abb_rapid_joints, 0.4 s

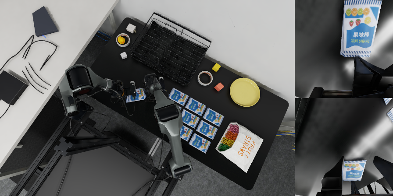R joints 48 136 -89 6 50 96, 280 22 28, -7 5 -100, -80 -60 2, 84. L joints -39 112 -32 -1 9 11, 191 139 18, 5 -6 -100, -79 -61 0, 0. Camera 54 -104 1081, 18 11 -98, 48 -88 0
T_ROB_R: MoveAbsJ [47.6,135.8,-89.4,5.6,49.9,96.1], vmax, fine, tool0;
T_ROB_R: g_MoveTo 83.8;
T_ROB_L: MoveAbsJ [-39.2,111.6,-32.1,-1.1,8.8,10.6], vmax, fine, tool0;
T_ROB_L: g_MoveTo 0.0;

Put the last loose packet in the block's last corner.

T_ROB_R: MoveAbsJ [48.9,136.8,-91.8,4.8,51.2,97.8], vmax, fine, tool0;
T_ROB_R: g_MoveTo 83.9;
T_ROB_L: MoveAbsJ [-39.3,112.3,-32.4,-0.8,8.6,10.3], vmax, fine, tool0;
